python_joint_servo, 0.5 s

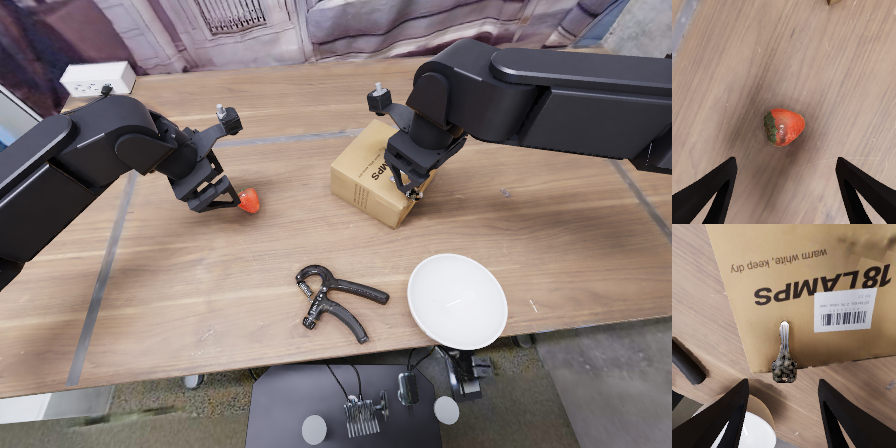R joints -71 31 89 -105 -74 -31 84, 516 -95 128, 1 0 -100, 69 -72 0, 53. L joints 31 -46 -38 99 57 -25 -73, 525 219 88, 22 -34 -92, -84 -53 0, 76. Torso joints 20. Base. Camera 218 28 501, 49 0 -87, 1 -100 0
right.servo_j([-1.235, 0.538, 1.560, -1.834, -1.295, -0.537, 1.470])
right.gripper.move(0.053)
left.servo_j([0.536, -0.811, -0.670, 1.723, 0.990, -0.438, -1.272])
left.gripper.move(0.076)
torso.move(0.020)
base.move(0.000, 0.000, 0.000)

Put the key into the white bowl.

right.servo_j([-1.262, 0.522, 1.660, -1.795, -1.354, -0.538, 1.368])
left.servo_j([0.536, -0.811, -0.671, 1.723, 0.990, -0.438, -1.272])
left.gripper.move(0.075)
